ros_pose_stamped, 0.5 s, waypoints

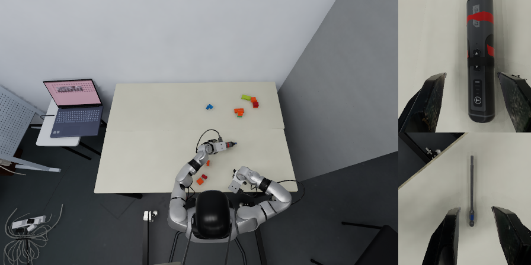R 201 -157 55, -4 3 -100, 55 83 0, 31. L 404 -51 61, 43 -47 -77, -90 -18 -39, 50. Camera 33 35 1114, 40 2 -92, 1 -100 -2
right_pose: {position: {x: 0.2008, y: -0.1567, z: 0.0547}, orientation: {x: -0.288, y: -0.957, z: -0.007, w: 0.024}}
right_gripper: {position: 0.0311}
left_pose: {position: {x: 0.4036, y: -0.0506, z: 0.0608}, orientation: {x: 0.690, y: -0.640, z: 0.337, w: 0.031}}
left_gripper: {position: 0.0499}

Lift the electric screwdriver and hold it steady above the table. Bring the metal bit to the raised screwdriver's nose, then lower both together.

right_pose: {position: {x: 0.1996, y: -0.1580, z: 0.0110}, orientation: {x: -0.288, y: -0.957, z: -0.004, w: 0.023}}
right_gripper: {position: 0.0304}
left_pose: {position: {x: 0.4088, y: -0.0590, z: 0.0180}, orientation: {x: 0.693, y: -0.638, z: 0.335, w: 0.028}}
left_gripper: {position: 0.0503}
